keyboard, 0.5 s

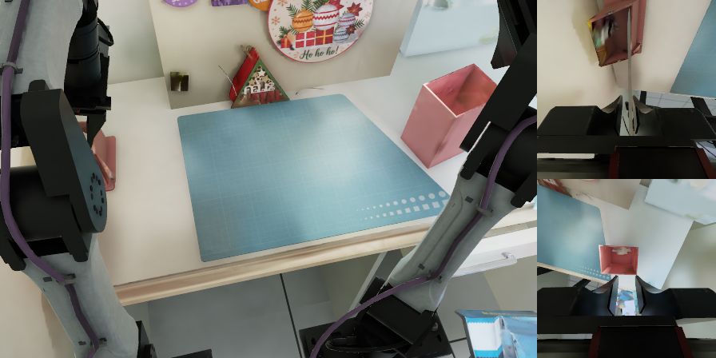R 359 475 518, -28 82 50, 87 0 50, 33. L -259 531 402, -24 97 1, 96 24 12, 19. Camera 706, 1 85 53, 100 -2 0

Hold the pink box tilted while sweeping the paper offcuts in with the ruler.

L> d2 r13 w10 i4 e1 j1 z24
